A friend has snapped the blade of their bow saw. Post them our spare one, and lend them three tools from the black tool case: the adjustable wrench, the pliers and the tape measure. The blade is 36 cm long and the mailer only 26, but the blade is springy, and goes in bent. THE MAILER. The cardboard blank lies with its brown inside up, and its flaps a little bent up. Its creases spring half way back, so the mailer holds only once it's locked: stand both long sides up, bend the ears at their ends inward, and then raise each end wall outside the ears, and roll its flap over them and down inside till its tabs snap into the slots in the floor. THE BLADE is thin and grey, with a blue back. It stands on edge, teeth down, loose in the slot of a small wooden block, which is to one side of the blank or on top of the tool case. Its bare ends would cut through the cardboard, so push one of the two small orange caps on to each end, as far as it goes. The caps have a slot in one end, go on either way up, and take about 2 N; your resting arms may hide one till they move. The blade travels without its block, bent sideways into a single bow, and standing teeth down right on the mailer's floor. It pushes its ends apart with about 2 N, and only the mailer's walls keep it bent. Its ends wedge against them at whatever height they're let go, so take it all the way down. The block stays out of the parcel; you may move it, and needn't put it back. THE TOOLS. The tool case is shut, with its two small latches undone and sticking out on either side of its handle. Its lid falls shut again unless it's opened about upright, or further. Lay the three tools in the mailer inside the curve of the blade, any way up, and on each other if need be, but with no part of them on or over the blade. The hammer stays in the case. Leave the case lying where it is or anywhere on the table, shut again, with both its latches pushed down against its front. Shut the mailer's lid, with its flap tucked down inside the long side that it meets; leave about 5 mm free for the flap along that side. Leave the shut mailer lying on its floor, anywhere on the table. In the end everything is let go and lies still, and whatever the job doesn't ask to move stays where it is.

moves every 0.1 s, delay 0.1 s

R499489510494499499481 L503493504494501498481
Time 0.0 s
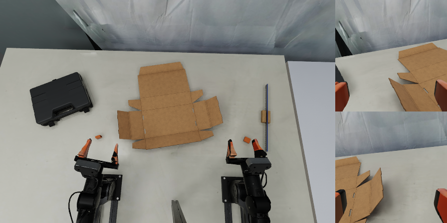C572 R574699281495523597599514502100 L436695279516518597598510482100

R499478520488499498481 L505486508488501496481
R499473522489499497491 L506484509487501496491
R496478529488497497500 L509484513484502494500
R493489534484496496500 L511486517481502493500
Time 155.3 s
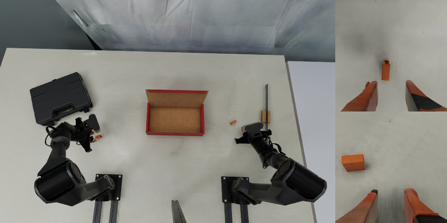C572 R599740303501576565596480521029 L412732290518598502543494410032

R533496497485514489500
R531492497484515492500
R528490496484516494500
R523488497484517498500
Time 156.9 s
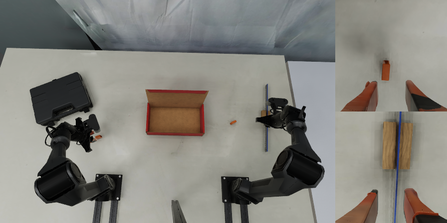C572 R621731307511599509599490488029 L412732290518598502543494410032

R509503501496502504500
R508503501496502504500
R506502500497502503500
R503502499
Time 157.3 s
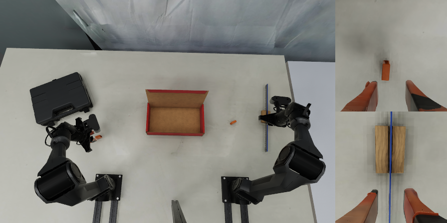C572 R624732308508600506599493485029 L412732290518598502543494410032

R502502498
R502502498
R502502499
R502502499
R502502499
R502502499
R502502499
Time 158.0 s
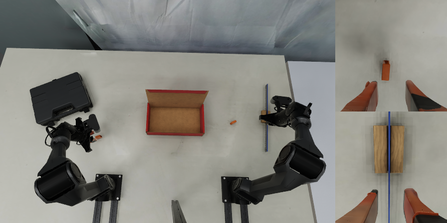C572 R624732308507600506599494485029 L412732290518598502543494410032

R501501499
hold
hold
hold
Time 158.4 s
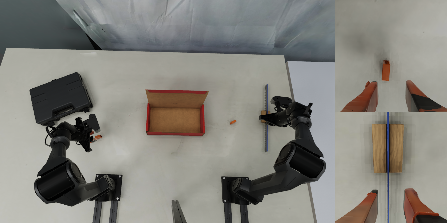C572 R625732308507600505599494485029 L412732290518598502543494410032

R499514498501500503500 L500510502500502500500
R497529497501500507500 L499519504501503500500
R497532497501499506500 L498526506501503500500
R498528499501499503500 L498529506
R499522501 L500525503
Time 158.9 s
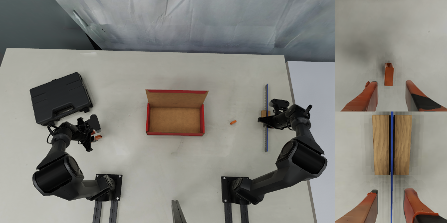C572 R624740306500600504599500485029 L411737292519598501541493409032

R500520501 L502520501
R500514501 L504516500
R500508500 L504515499
R500503500501500499471 L503511499500500501468
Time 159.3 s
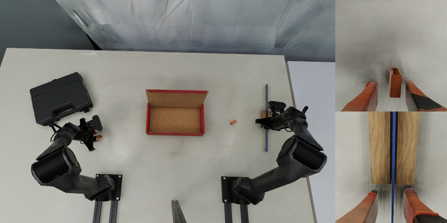C572 R624745306500600505599501485029 L411744293519598502542494409032

R500502500501500499471 L502506498500500501468
R500502500500500500486 L502503498500501500483
L502503497500501500491
L502503497500501500491
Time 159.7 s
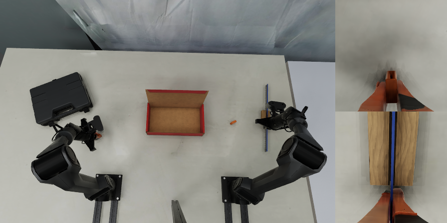C572 R624745306500600505599501485002 L411745293519598502541494409010

L502503497500500500491
L502503497
L502503497
R500496500 L501488497
